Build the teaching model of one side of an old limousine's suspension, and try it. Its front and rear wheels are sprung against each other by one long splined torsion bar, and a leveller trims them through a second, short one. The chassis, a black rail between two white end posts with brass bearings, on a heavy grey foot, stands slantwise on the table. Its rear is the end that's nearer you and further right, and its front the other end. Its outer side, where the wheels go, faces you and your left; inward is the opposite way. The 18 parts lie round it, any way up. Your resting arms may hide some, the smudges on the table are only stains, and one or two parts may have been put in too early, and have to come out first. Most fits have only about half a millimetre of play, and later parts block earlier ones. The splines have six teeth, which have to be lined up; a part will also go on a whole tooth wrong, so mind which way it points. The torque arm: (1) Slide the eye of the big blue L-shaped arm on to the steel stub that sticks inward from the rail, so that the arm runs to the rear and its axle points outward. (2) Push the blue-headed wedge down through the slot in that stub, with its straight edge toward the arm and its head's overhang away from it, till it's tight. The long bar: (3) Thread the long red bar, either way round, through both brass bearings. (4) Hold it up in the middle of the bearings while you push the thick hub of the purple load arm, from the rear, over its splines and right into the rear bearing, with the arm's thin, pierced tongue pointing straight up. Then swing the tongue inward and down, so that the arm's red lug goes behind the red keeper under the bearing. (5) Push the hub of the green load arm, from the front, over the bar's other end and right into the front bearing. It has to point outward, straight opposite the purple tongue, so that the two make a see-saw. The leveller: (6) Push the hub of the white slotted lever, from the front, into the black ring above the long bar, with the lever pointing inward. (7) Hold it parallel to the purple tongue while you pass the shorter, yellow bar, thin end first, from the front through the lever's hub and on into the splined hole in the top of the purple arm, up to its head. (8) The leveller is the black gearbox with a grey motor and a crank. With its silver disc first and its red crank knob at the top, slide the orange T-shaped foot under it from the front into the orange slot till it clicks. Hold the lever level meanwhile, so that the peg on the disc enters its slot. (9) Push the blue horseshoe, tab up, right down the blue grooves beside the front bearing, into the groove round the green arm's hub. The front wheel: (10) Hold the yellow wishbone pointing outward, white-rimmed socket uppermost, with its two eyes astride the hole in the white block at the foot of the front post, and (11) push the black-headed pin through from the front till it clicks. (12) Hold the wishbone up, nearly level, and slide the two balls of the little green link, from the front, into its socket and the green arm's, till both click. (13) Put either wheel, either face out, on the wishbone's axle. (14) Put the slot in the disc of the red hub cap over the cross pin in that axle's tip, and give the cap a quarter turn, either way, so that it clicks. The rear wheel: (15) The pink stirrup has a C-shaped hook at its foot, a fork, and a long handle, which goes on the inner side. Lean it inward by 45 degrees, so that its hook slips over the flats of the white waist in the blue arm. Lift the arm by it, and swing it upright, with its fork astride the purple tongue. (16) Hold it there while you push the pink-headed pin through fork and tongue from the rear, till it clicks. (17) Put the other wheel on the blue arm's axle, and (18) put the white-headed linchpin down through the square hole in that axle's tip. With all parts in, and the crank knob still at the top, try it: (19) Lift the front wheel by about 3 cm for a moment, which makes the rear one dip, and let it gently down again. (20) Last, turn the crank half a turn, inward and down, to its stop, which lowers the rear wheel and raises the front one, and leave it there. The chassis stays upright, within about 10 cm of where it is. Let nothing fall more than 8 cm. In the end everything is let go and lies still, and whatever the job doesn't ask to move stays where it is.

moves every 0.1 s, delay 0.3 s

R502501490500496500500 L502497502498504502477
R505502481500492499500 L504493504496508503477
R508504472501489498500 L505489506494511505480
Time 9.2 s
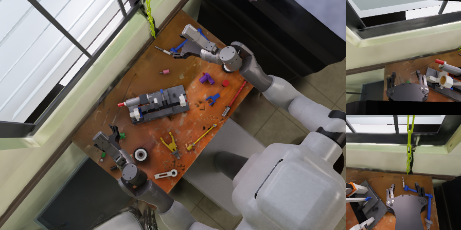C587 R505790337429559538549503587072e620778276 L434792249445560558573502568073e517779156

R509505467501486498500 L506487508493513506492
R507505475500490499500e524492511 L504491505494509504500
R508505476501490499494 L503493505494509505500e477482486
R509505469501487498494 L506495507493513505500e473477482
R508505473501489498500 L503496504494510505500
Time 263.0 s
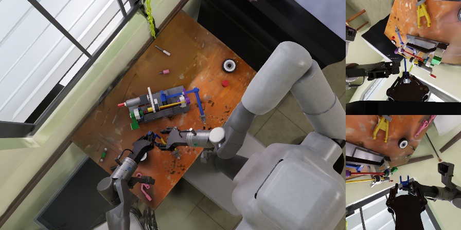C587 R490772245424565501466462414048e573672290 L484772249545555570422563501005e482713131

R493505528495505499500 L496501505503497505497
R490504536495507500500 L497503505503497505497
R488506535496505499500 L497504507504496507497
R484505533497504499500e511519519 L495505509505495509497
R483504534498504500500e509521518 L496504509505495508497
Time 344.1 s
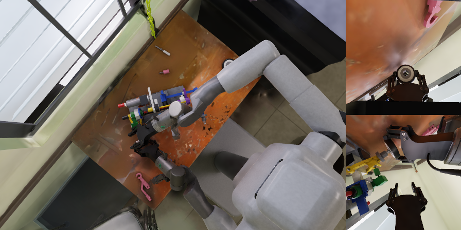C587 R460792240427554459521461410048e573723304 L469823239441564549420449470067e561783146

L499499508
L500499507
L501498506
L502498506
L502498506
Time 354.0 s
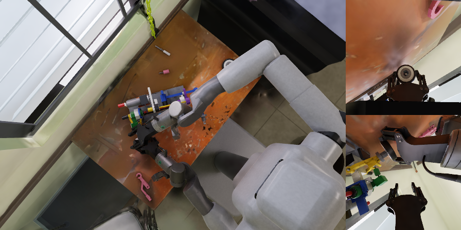C587 R460792240427554459521461410048e573723304 L469822242440564548420449469067e560784149

L500500501
hold
hold
L499500503
L498499505
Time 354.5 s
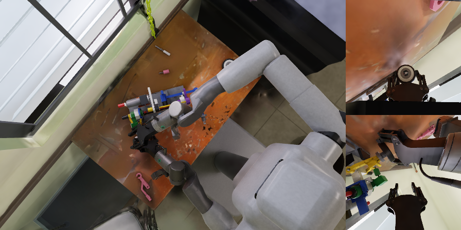C587 R460792240427554459521461410048e573723304 L469822244441564548420449469067e559784150

L498499505
L499499505
L499499506
L499499506
L499500503e494501499
Le495500497
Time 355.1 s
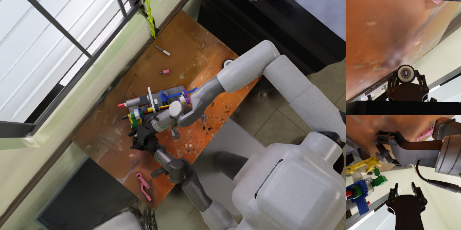C587 R460792240427554459521461410048e573723304 L468822246440564548420449469067e558785152

hold
hold
hold
hold
hold
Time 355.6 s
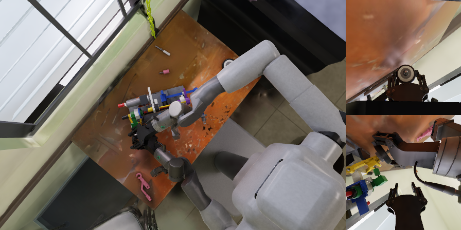C587 R460792240427554459521461410048e574723305 L468822246440564548420449469067e557785152

R509496509501500498500 L500499501500500501514
R519492517501500495500 L500499500500500501506
R523488523502500495496 L500500500500500500505
R524487522502500495500 L500500499
R526488523502501494500
R516492514501500497500
R515491514501500497500
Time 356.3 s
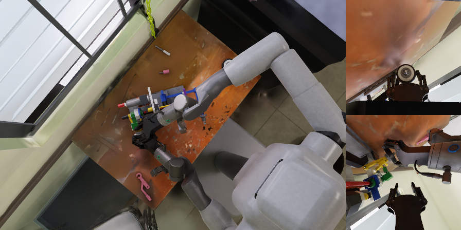C587 R469789248431561461518461409045e580718310 L468821247440564548420448469072e557785152

R523491518502500495500
R525488524502501495500
R517491515501500496500
R517493515502500496500 L505495495
R523493518502500495500 L510490491
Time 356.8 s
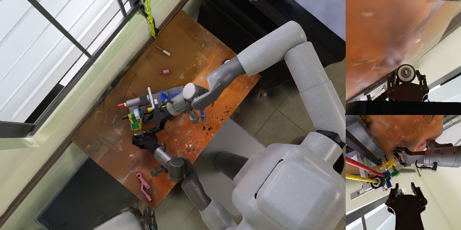C587 R480785258436568463513462408045e590711315 L468821247440564548420448469072e557785151

R526492523502501495500 L513488490
R517493515502500497500 L509493493
R519496514502500497500 L508494492499503497500
R526499517503500495500 L510494488499505494500
R529500522503500494500 L509490485500506494500
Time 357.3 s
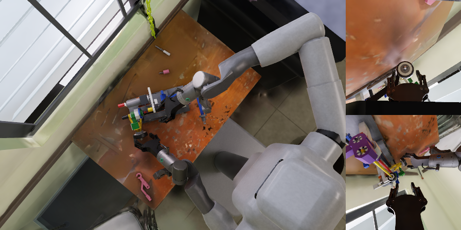C587 R490781267441573466510465407045e600706319 L471817244440564548420448469072e558784148

R519498514502500497500 L505494489499504496500
R519501513503500497500 L502497490499504495470e498499496
R526506515504500495500 L505498490499507492470e496500497
R530507519504500495500e524502503 L502495488500507492481
R520504512502500497500e518503502 L499495492500504496500
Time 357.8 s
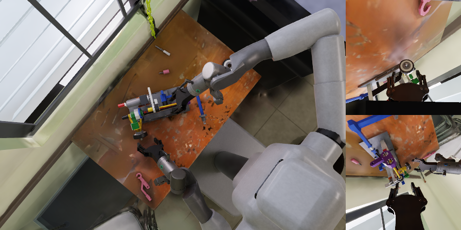C587 R503782275448579469508468406045e609703320 L477814239453571553412458478062e555783142

R519507510502500498500 L498496492499503497500
R525512512504500496500 L503498493499505495500e497501503
R530515515504500495500 L500496491499505495500e497501505
R519509510503499497500 L500497495501503496500
R520511508503500498500 L497498498
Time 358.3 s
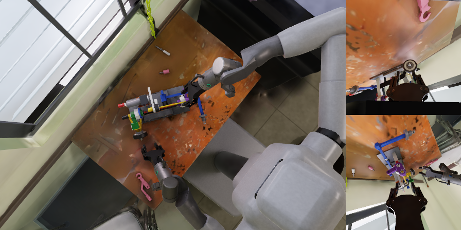C587 R515786283454585474505474404045e618704321 L479813235468577556406468489043e552783140

R525516510504500497500
R529520512504500496500
R519513507503499497500
R520514505503499497500
R525518509504499497500
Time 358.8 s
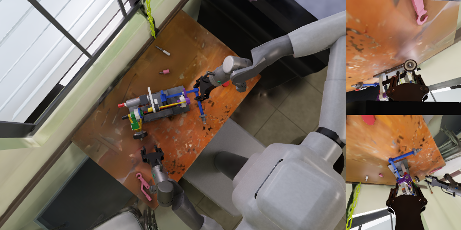C587 R528794290458589481504481402045e627705320 L479812234472577557405472491043e551783141

R530521511504500496500
R520514505502500497500
R519514505502500497500
R524518510504499497500
R530521511504500496500
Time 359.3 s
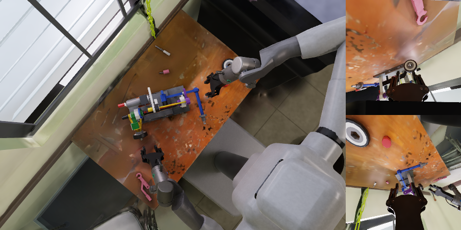C587 R539801294463592486504487401045e634707319 L479812234472577557405472491043e551783141

R521514505502500497500
R520514505503500497500
R523517508504499497500
R525518508503500496500
R520514506502500497500
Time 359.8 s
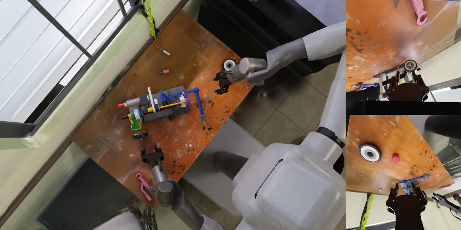C587 R549809299468594493504494400045e639708318 L479812234472577557405472491043e551783141

R516511505503500498500e510507497
R513509503e509506497
R511508502501500498500
R508506502
R507505502
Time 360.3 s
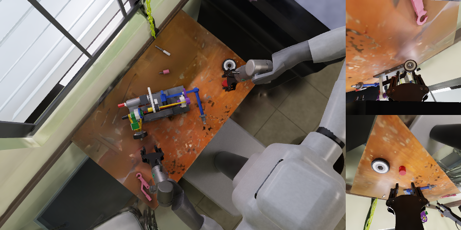C587 R559816303472596498504499400045e644710317 L479812234472577557405472491043e551783141

R507505502501500499500
R506505503
R506504502
R506504502501500499500
R503503501
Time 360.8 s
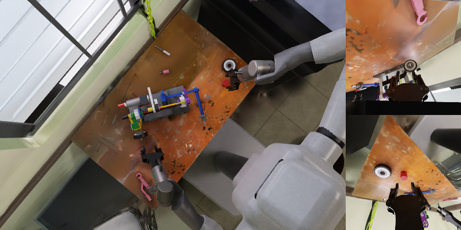C587 R563819304474597500504501400045e646711316 L479812234472577557405472491043e551783141

hold
hold
hold
hold
R498508499500498500500
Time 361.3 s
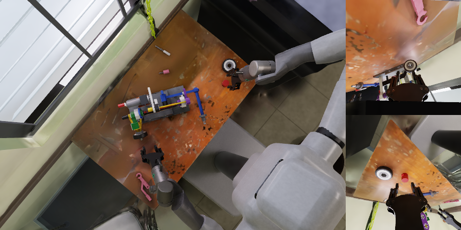C587 R564820305475597500504502400045e645711316 L479812234472577557405472491043e551783141

R496514499
R496515498500498500500
R497510499
R498508499
R498508500
R498508499
R498507499
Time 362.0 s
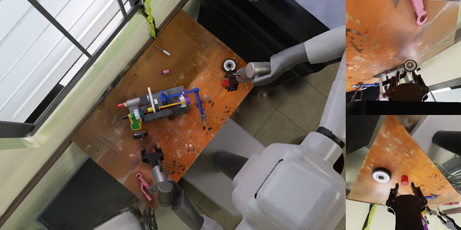C587 R562825304474597500507502400045e641712318 L479812234472577557405472491043e551783141

R498507499e498506500
R499507500e499506500
R499505500
R499502500
R498500500
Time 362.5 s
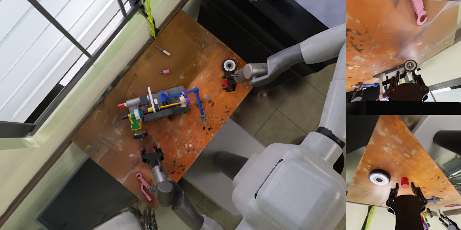C587 R561829304475597500507502400045e638714318 L479812234472577557405472491043e551783141

R498499500500499501460
R498499500500499501460
R499499501500500500470
R500499501500500500474
R499499500500500500474
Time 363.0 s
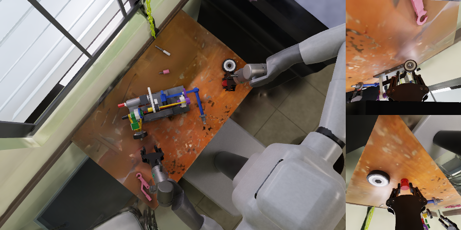C587 R561830304474597500507502400028e638715318 L479812234472577557405472491043e551783141

R499499500500500501474
hold
hold
hold
hold
hold
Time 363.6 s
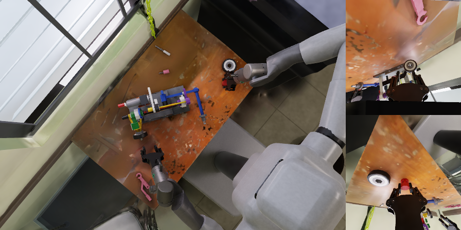C587 R561830304474596500507502400028e638714319 L479812234472577557405472491043e551783141

hold
R500487500
R499474499
R486469485495499496490
R475470470491498492490
R469475470492496494490
R473481476494496496490
R477484476494497496490
R485490486497498498490
